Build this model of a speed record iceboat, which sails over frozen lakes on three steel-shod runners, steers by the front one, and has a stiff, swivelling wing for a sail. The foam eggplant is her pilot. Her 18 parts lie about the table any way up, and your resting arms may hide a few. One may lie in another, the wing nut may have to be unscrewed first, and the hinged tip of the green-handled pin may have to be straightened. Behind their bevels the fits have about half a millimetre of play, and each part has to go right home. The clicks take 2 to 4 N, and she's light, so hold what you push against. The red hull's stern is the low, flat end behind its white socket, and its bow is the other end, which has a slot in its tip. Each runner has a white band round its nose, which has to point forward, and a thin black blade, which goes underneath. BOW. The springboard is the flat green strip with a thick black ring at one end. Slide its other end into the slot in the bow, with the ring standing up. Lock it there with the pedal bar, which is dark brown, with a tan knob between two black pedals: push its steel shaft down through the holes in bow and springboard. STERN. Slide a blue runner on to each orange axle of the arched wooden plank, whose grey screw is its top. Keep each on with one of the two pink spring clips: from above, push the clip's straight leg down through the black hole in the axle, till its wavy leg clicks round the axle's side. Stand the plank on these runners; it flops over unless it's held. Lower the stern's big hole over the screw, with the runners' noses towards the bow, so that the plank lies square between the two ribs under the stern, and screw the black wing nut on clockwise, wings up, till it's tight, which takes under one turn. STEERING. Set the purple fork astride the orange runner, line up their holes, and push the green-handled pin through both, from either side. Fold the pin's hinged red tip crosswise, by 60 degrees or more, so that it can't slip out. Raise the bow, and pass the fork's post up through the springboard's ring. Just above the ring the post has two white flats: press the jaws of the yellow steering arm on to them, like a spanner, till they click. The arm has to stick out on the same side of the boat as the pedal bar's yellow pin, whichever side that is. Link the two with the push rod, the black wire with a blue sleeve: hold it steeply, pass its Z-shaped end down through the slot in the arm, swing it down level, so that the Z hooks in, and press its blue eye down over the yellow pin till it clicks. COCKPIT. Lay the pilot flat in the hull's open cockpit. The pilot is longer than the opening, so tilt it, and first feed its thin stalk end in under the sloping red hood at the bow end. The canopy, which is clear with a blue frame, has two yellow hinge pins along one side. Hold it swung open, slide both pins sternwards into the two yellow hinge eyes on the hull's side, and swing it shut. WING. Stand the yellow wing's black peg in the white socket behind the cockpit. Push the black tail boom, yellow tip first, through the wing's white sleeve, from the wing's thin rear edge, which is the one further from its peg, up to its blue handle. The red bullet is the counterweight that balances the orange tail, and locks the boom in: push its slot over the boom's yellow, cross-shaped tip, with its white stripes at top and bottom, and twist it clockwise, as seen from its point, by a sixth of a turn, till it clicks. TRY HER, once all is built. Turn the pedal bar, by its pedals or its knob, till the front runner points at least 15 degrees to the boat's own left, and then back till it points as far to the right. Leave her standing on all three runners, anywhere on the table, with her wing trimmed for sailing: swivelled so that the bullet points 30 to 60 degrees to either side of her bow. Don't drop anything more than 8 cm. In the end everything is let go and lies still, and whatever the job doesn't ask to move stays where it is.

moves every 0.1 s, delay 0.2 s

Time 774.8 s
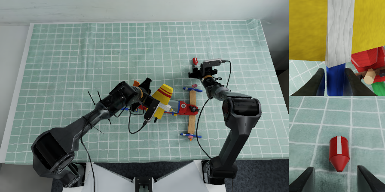C569 R569723380487551585599499515040 L502693325528590533452542423017

hold
hold
hold
R500502503
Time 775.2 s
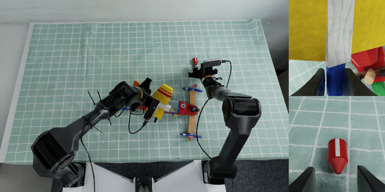C569 R569723380488550586599498515040 L502693325528590533452542423017

R500504508
R500506513
R499506515
R499506514500501499500
R499505509
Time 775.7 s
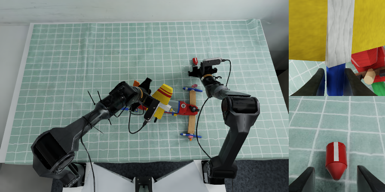C569 R569724384488549586599498515040 L502693325528590533452542423017

R499506507
R499506506
R499506507
R499506506
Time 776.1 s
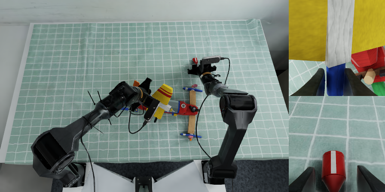C569 R569726387489548587599498514040 L502693325528590533452542423017

R499506506
R499506505
R499504503
R499503501
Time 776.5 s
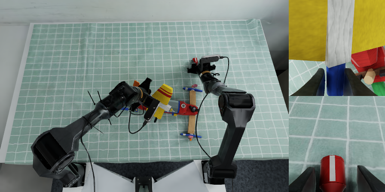C569 R569727389489548587599497514040 L502693325528590533452542423017

R499502500
R499502500
R500502500
hold
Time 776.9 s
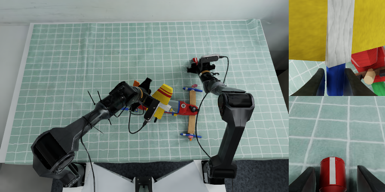C569 R569728390489549587599497514040 L502693325528590533452542423017

R500501500499500500470
R500501500499500500470
R500500500500500500484
R500500500500500500487
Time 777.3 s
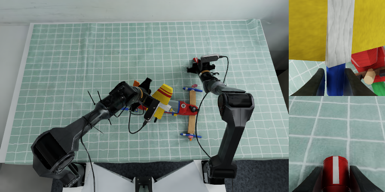C569 R569728390490550586599497514024 L502693325528590533452542423017

R500500499500500500487
R500500500500500500487
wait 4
R500497499
R500493499
R500490499
R500487499
R499487500
R499489501
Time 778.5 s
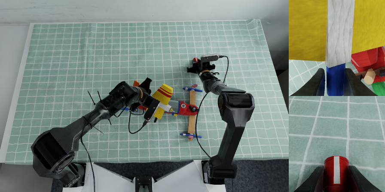C569 R569727389490551585599497513024 L502693325528590533452542423017

R499491500
R499491501
R498491501
R498492501
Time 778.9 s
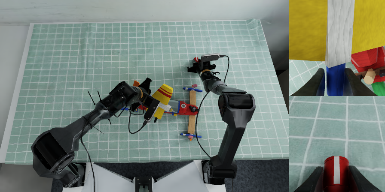C569 R570727389490551585599498513024 L502693325528590533452542423017

R499493501
R499496500
R500498500
hold
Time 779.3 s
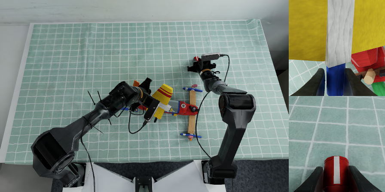C569 R569725390490550586599497513024 L502693325528590533452542423017

hold
hold
L499490506502499499490
L498480513504497498490
L497470520508495497490
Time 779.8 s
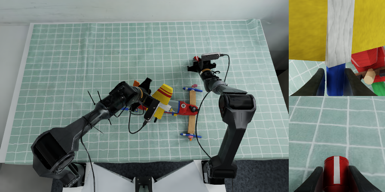C569 R569725390490550586599497514024 L502693325528590533452543423017

L494465525510493496490
L493464527511492496490
L491463529512491495490
L490462530513491494490
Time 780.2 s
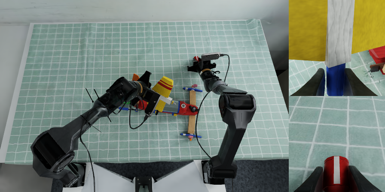C569 R569725390490550586599497514024 L501684333528586543458551425017

L491464528513492494490
L491463531514492492490
L492461533516491491490
L493466528515493492490
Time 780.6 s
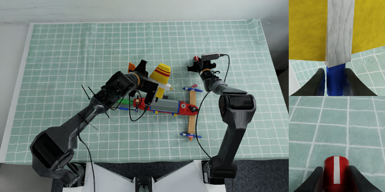C569 R569725390490550586599497514024 L498675342527579555467561428017

L494465530516493491490
L493464532518494490490
L495468527515495491490
L497469528517497490490
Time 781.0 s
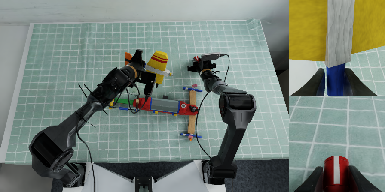C569 R569725390490550586599497514024 L496667352527568568478574436017

L498469531519497489490
L502472533521500487490
L505478532521504487490
R495491499 L513492526518509488490
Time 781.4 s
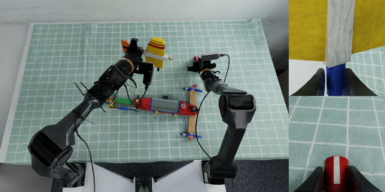C569 R569725390490550586599497514024 L494657363530549582490587451017

R491483497499498499490 L519501519515513488490
R486472494498497498490 L522510509510515490490
R484467491498497498490 L521514502507516492490
R482466489497497497490 L520516498505516493490
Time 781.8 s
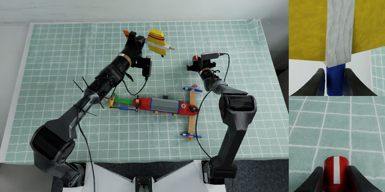C569 R567719389489550586599496515024 L498657371544530585497595468017

R488478492497498498490 L515511496503512495490
R487480489496498497490 L514515493500512495490
R484477487496498496490 L514519490499513494490
R482471484496497496490 L516525489498514494490
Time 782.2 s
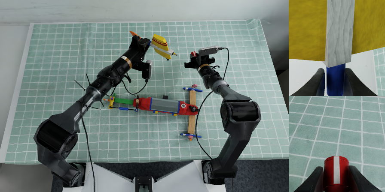C569 R561709387486551585598494519024 L503662371556525579497596472017

R487478488497498497490 L512520490498511496490
R487479486497498497490 L511522488497511496490
R485478483497497496490 L511524486497512495490
R483474479496497495490 L512529483496514495490
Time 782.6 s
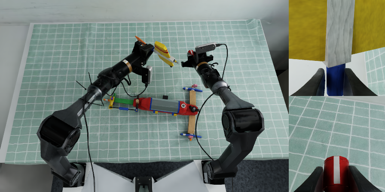C569 R555699382485553584597492523024 L508669369567523571497596471017

R487481484497498496490 L509523486496511496490
R487483482496498496490 L508524485496511496490
R485481478496497495490 L507528483495512495490
R484477474496496495490 L507534481494513494490
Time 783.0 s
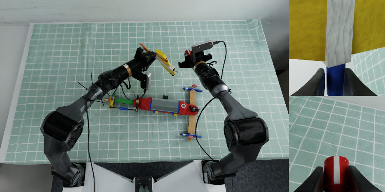C569 R549691377484555582596488527024 L511678365576523561497595468017

R488483481497497496490 L506526484495510496490
R488486478496497496490 L504520487496508496490
R486485474496497496490 L503517488497507496490
R485482468495496495490 L502518488497507496490
